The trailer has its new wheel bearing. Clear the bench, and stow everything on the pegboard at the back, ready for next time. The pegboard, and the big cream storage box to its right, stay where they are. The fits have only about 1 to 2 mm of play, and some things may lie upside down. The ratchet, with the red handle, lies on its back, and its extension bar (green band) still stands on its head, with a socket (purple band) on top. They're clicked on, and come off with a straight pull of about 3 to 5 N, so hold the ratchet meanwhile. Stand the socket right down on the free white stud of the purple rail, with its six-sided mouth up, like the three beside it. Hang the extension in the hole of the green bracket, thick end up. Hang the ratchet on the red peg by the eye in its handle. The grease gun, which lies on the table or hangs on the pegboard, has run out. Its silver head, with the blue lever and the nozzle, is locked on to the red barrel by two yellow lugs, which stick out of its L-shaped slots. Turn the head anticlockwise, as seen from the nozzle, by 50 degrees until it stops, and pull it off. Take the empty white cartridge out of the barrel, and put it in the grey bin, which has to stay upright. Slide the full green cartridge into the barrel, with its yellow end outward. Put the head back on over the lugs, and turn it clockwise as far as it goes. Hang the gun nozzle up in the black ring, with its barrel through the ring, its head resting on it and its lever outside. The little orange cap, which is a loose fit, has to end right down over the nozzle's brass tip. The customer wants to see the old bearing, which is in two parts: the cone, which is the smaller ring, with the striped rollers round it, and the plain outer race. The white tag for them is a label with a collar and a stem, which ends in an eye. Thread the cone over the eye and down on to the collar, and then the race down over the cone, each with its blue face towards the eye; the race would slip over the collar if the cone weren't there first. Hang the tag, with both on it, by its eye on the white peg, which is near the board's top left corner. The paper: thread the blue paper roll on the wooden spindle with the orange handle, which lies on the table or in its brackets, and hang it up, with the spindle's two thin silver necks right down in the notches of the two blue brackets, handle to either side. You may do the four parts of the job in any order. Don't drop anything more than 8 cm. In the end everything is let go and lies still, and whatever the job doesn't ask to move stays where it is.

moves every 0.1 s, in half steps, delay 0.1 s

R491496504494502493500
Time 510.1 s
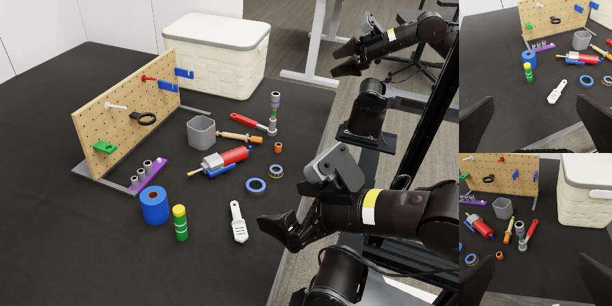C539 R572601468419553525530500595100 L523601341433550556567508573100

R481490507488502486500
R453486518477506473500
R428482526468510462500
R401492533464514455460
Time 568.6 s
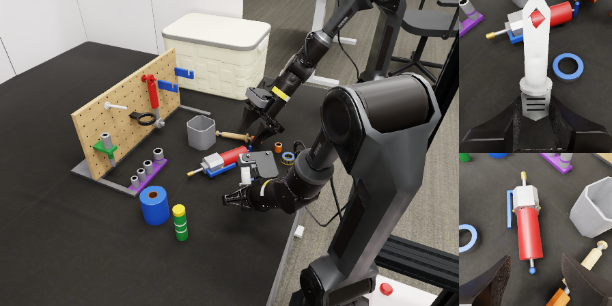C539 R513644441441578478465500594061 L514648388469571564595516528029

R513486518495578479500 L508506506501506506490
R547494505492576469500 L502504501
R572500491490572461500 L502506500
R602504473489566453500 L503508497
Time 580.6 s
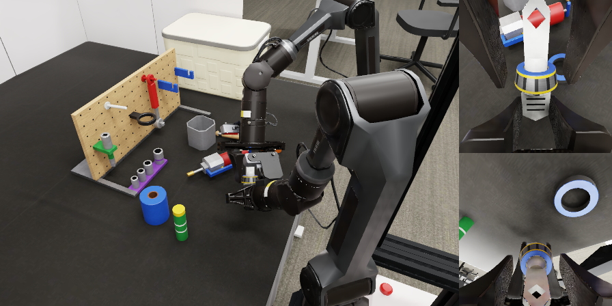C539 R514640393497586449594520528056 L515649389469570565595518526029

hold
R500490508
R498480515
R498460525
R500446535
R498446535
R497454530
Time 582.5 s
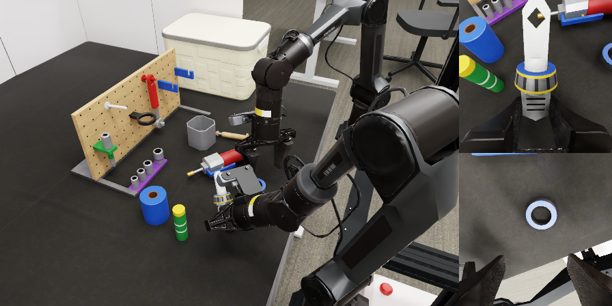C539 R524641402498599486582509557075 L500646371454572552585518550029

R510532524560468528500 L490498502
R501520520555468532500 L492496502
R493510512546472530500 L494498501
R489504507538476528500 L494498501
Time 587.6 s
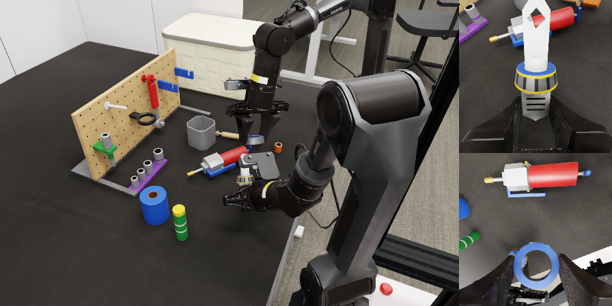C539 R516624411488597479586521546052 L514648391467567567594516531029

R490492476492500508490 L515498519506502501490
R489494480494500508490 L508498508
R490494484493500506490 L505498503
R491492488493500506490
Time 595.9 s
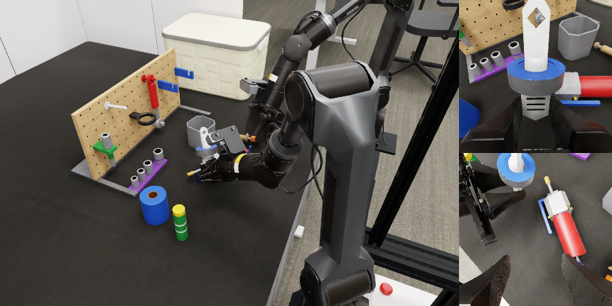C539 R516635428459584466468522592063 L484640410438550560574514565029

R471556567538460522500 L345462555527454518490
R479542550529470516500 L353462548529454516490
R485528539519480512500 L363462544530456511490
R491512521510490506500 L389468535525464508490
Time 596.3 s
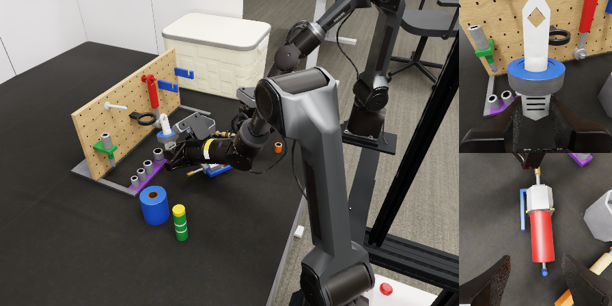C539 R513643436457586472449503586063 L460636420421537548554507584029

R493504512503496503500 L410474526520470505490
R496500507 L432482519512482505490
R495500505 L446488515507490504490
R495500505 L459492510503494503490
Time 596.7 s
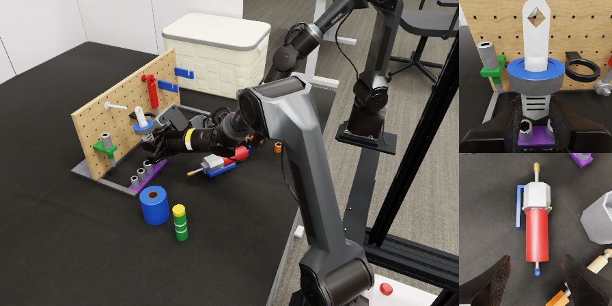C539 R513643437457586472447501585063 L448635424414531541543500590029

R497500505 L471492507
R497498505 L481494505
L488494503
L492494502
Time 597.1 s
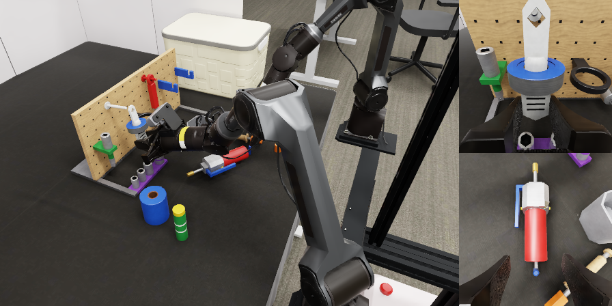C539 R513643438457586472448501585063 L445635425414531540542500591029

L492494502
L492494502
L492494502
L494494501
L496496501
hold
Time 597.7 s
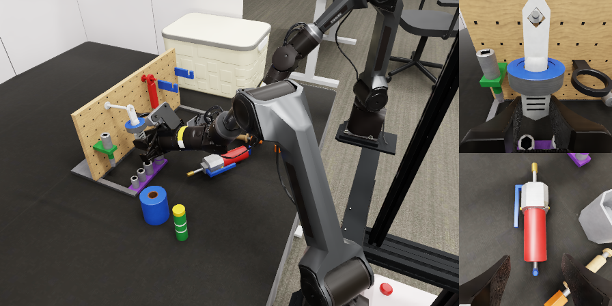C539 R513643438457586472448501585063 L445634425413531540542500591029

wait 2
L498500500
L497500503
L493498504
L491498504
L493498504
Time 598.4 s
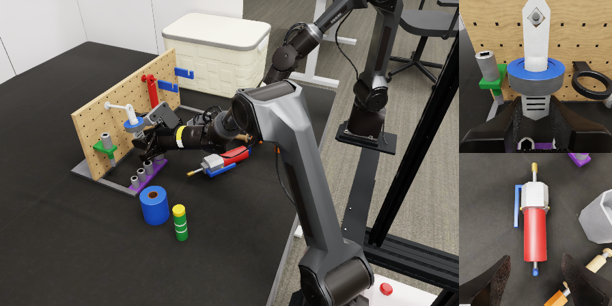C539 R513643438457586472448501585063 L444634426413530540542500591029

L495500503
hold
hold
hold
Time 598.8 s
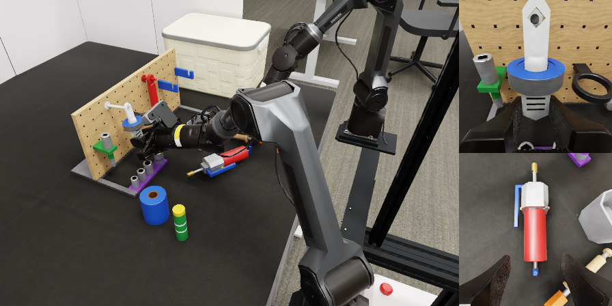C539 R513643438457586472448501585063 L443634426413530540542500591029

hold
L498502500
L496502499
L492502502
L488502503
L485500506
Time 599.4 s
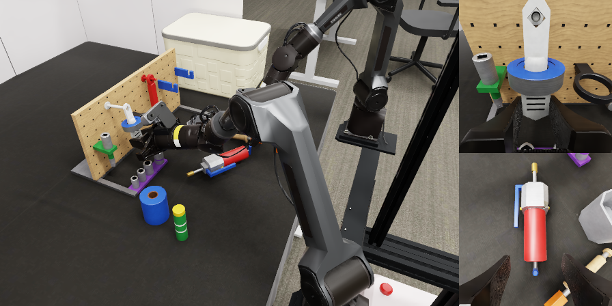C539 R513643438457586472448501585063 L441634427413531540542500591029

L483502506
L489502505
L493500504
L495500503
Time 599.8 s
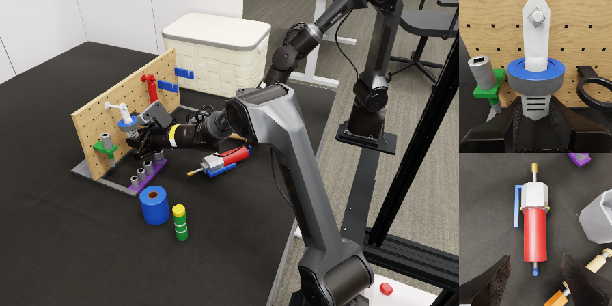C539 R513643438457586472448501585063 L440634427413530540542500591029

L495500503
hold
hold
hold
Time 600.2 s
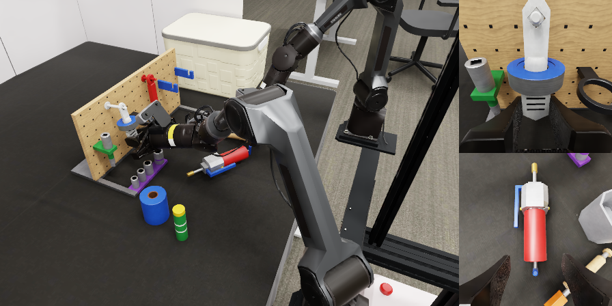C539 R513643438457586472448501585063 L439634428414530540542500591029

hold
R493504489500498502500 L496500501
R487508481 L492500502
R480524476 L485502506
R475540475500498502500 L481502507
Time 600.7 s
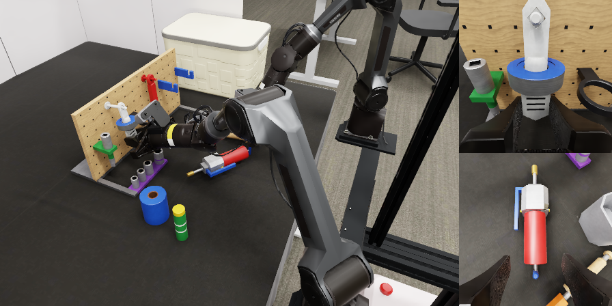C539 R511644436456585472448501585063 L438634428414530540542500591029

R472550478 L483502506
R472552478 L487502505
R475546481 L495502503500500500514
R479540482 L498500500500500500514
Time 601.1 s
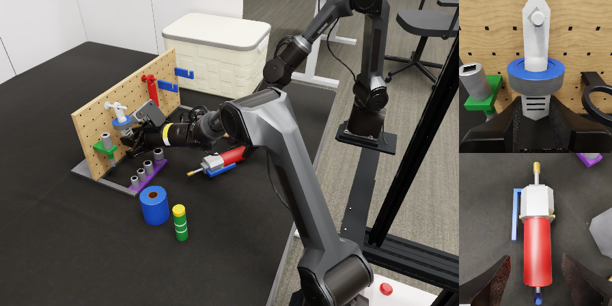C539 R506653433456585471448502585063 L435634429413530540542500591036

R487528489 L500500500500500500512
R492520492 L501506498
R496512493 L503510497
R499508494 L503510497
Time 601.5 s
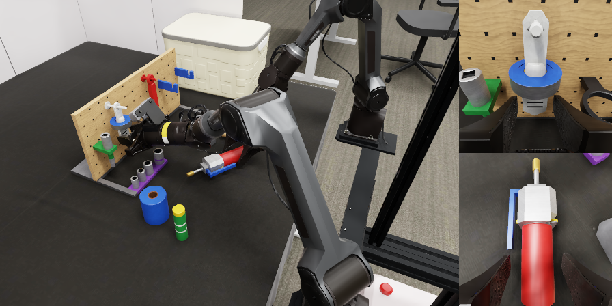C539 R505656432456585471448501585063 L435634430413529540542500591043

R504508501502498500480 L515504492
R506512507503500497480 L528500489
R508512506503500497460 L556492478
R507510504501502498460 L580484472498504500500
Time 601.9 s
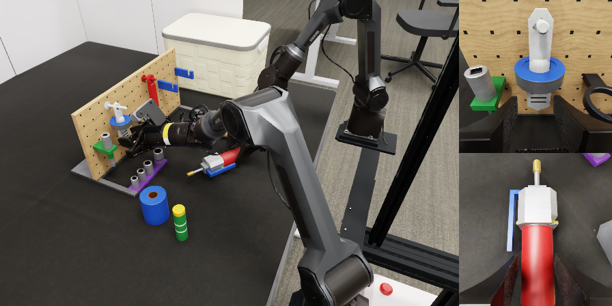C539 R505656432455585471447501585038 L438633427413530539541502591043

R507510502501500498462 L613484464496508501500
R507510502501500498463 L632486459492512502500
R507510504503500497463 L647494454491518504500
R507510504 L654500448489522505500
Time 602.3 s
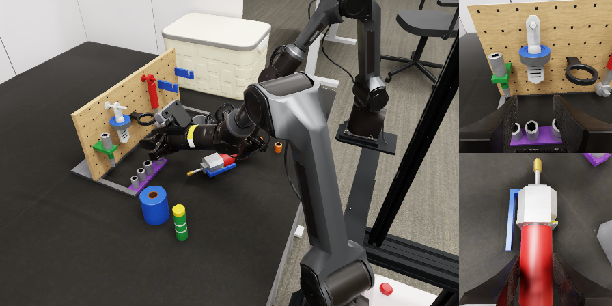C539 R504656432455585471447501585038 L458630419415531542546507588043

R507510502 L657512445488528503500
R507510502 L658518447488530503500
R507508502 L658530457488536501500
R507508504 L658538465487540499500
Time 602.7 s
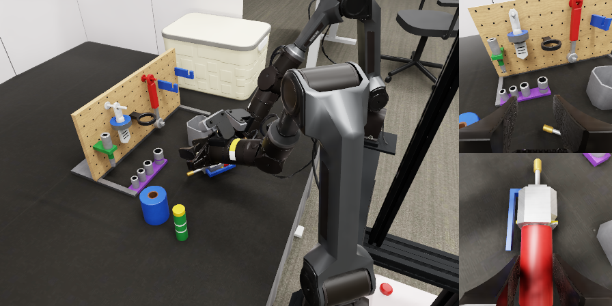C539 R504656432455585471447501585038 L484631410422533554560515578043

R505500503 L657548493491546496500
R505494503 L654556514492552494500
R500474502500502500490 L648558548497556488500
R494456499499502504490 L643562570498558484500
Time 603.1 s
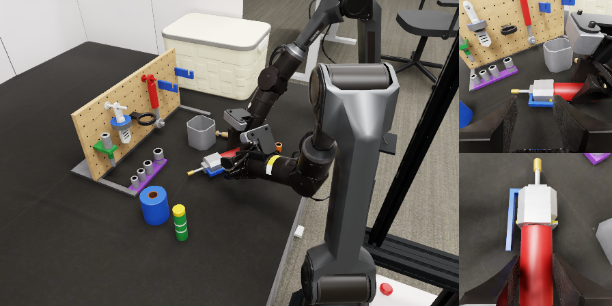C539 R505656432456586473448500585038 L509638412441537572580517557043

R470424487496510516490 L635562588502562481500
R445394476493516529490 L630558600503566479500
R433358453483524541490 L615550593503564479500
R423332439476528553490 L602544580501562479500
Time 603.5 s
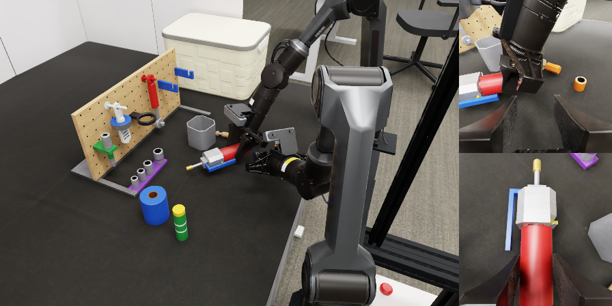C539 R503648431450583475454499589038 L530646428474538589597507525043

R444316429466530556490 L570536551498544484500
R465310426460528555490 L546530528497530488500
R493312430455528550490 L523524509496516493500
R514318439450526547490 L508522500495506495500
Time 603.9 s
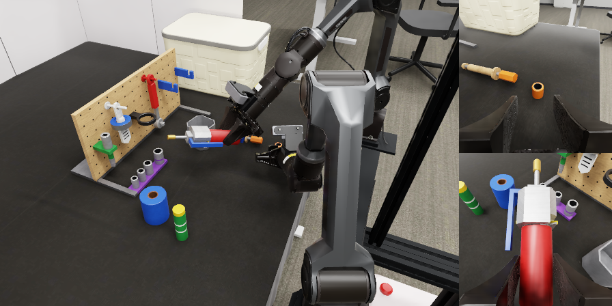C539 R497624419428564472467504594038 L539648435497537593600501503043

R523338459453526542490 L503518497495500495500
R523350476456524540490 L501516498495498495500
R514380490469520532490 L501516498495498497500
R506404501478516526490 L501516496495500497500
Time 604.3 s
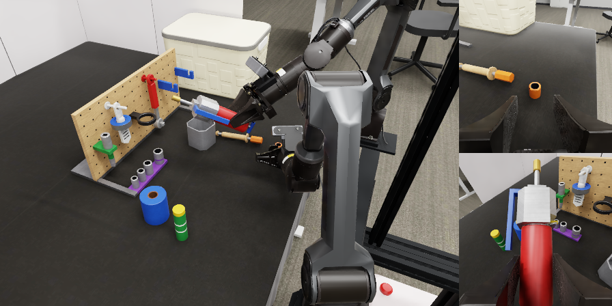C539 R502606413415544471478521595038 L540649435497538593600500503043

R501428504486510520490 L501514496
R497442505492506516490 L500510498
R497448503493504514490 L500506498
R494448501493504512490
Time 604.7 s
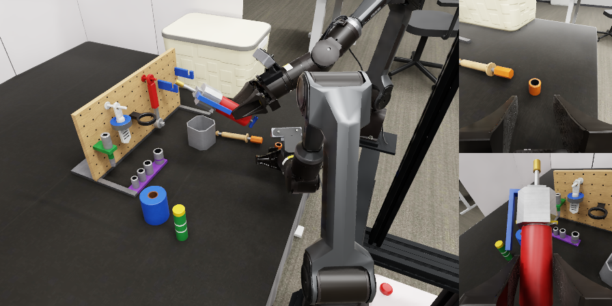C539 R503605413413542472480522595038 L540650435497539592600499503043

R494448499493502514490
R494446499495502514490
R494452499495502514490
R495466497496500509490
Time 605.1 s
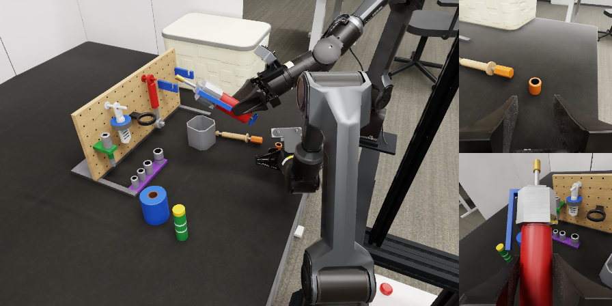C539 R503600413412538473481524595038 L540650434497539592600499503043

R496480499
R498492499
hold
hold
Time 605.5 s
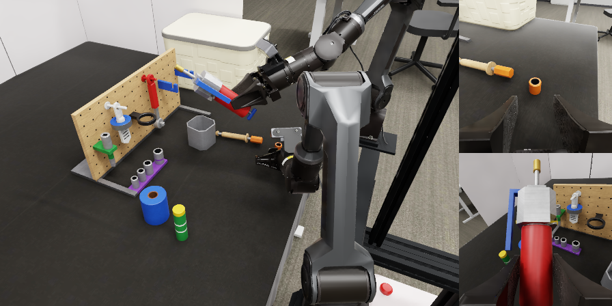C539 R502598413411536472480524595038 L540650434498539592600499503043

hold
hold
L500504508
L500508516
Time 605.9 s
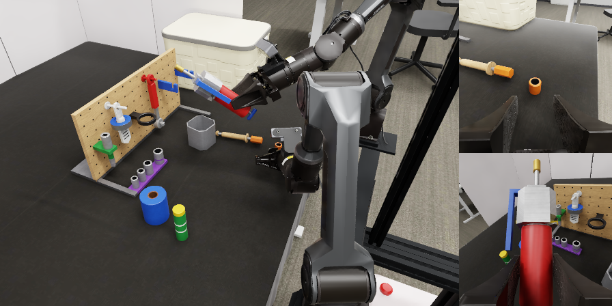C539 R502598413411536472480525595038 L540651435498539592600499503043

L498516535
L498522550
L499524554
L498524552
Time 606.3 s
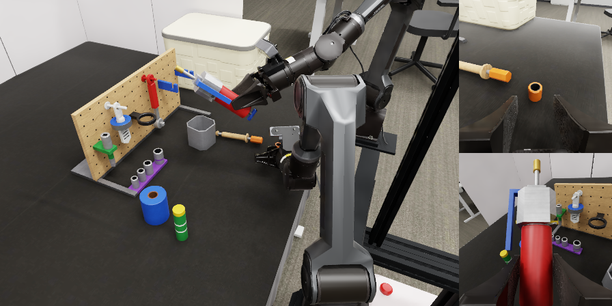C539 R502598413411536472480525595038 L539654442498539592600499503043

L498520542
L499516531
L499510521
L499506515
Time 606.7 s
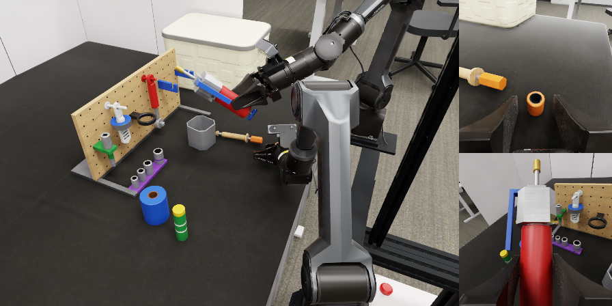C539 R502598413411536472480525595038 L539657448498539592600499503043

L500502508
hold
hold
hold
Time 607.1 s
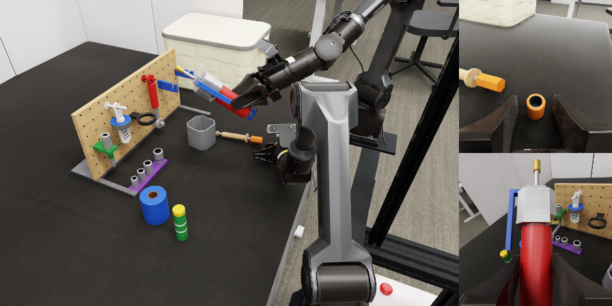C539 R502598413411536472480525595038 L539658448498540592600499503043

L500498502500500500460
L500498500500500500460
L500498500500500500473
L500500500500500500480
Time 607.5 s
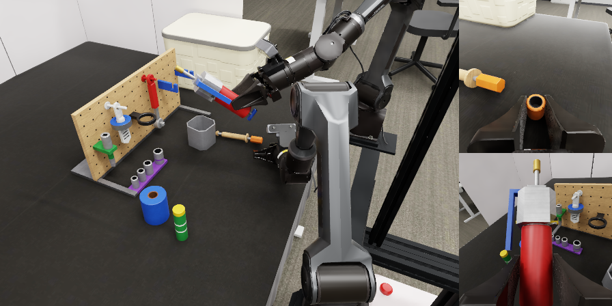C539 R502598413411536472480525595038 L539658449498540592600499503020

L500500500500500500480
L500498500500500500480
R499522494496504493490 L500488500
R499544486490506486490 L500476500
R498574482482510478490 L504462484498504511490
R497598480476514471490 L507452471498508519490
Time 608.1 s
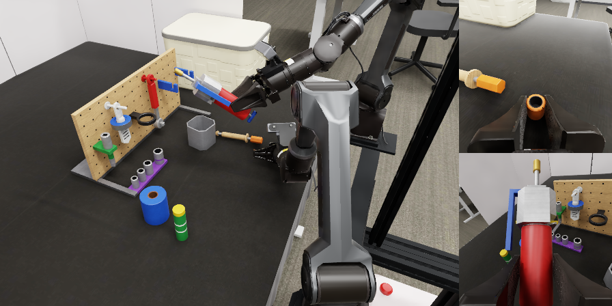C539 R502602412412539472484530594038 L539655448498540591600500503020

R499588486482514476490 L508464440495516540490
R502570491489510482490 L507480418493522557490
R503544497498506490490 L498486400490526570490
R504526501 L490480391493528574490
